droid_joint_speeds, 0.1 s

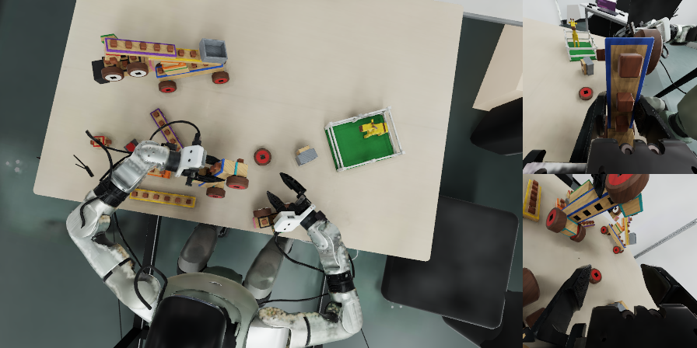R joints -21 -64 22 -12 18 -18 28, 304 -83 152, 52 83 -21, 68 -24 70, 71. L joints -80 71 -66 7 -76 23 -58, 300 54 184, 5 -91 -41, -97 -14 20, 31. Camera 268 -50 935, 7 1 -100, 25 -97 0

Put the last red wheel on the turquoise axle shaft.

[-0.33, 0.27, 0.25, 0.07, 0.27, 0.73, 0.05, 0.12, 0.02, 0.00, 0.01, -0.01, 0.00, 0.00, 0.00, 1.00]
